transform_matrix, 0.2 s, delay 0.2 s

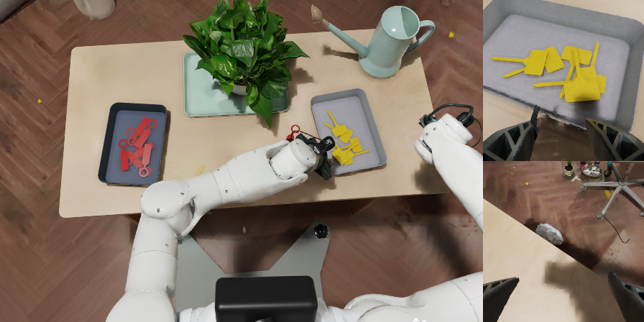R 471 -528 150, 36 -46 -81, -79 -62 0, 81. L 457 -213 65, 34 -51 -79, -85 -52 -3, 41. Camera 74 30 1177, 31 0 -95, -1 -100 0
right matrix: 0.498 -0.787 0.364 0.471 -0.640 -0.617 -0.458 -0.528 0.585 -0.005 -0.811 0.150; gripper: 0.081
left matrix: 0.397 -0.852 0.342 0.457 -0.686 -0.523 -0.507 -0.213 0.610 -0.033 -0.791 0.065; gripper: 0.041

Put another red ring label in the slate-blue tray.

right matrix: 0.497 -0.787 0.365 0.471 -0.641 -0.616 -0.458 -0.528 0.585 -0.006 -0.811 0.150; gripper: 0.082
left matrix: 0.324 -0.930 0.174 0.422 -0.826 -0.368 -0.427 -0.102 0.461 -0.006 -0.887 0.072
